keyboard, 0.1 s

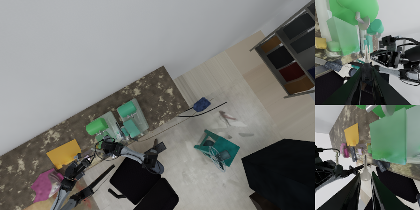R -440 1215 -200, -69 70 -20, 62 71 34, 26. L -525 1185 -257, 60 46 65, 42 -88 23, 23. Camera 1419, 0 99 14, 100 0 0

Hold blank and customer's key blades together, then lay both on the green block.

R> f4 w1 i2 l3 x26 L> a3 f3 s1 k1 j3 x23
